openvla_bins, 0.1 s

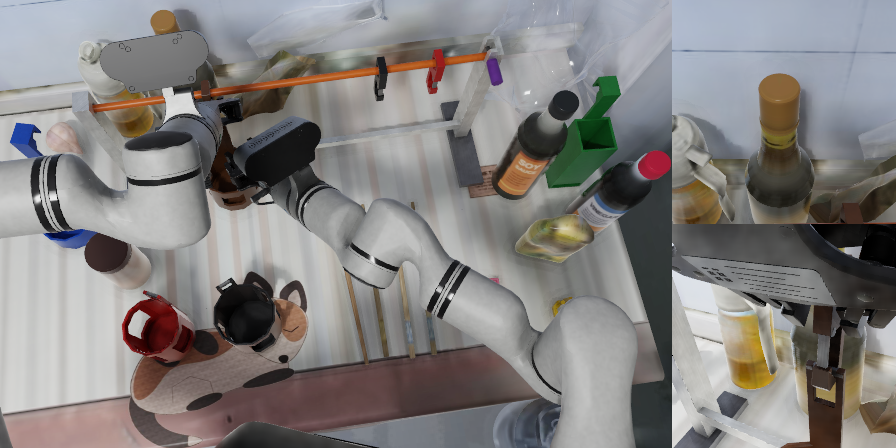R -133 -102 858, -54 -39 74, 78 -56 28, 32. L -163 -151 768, -10 -36 93, 99 -15 5, 24. Camera 892, 0 -31 -95

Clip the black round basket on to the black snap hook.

132 131 112 126 126 124 129 128 128 128 128 128 128 101
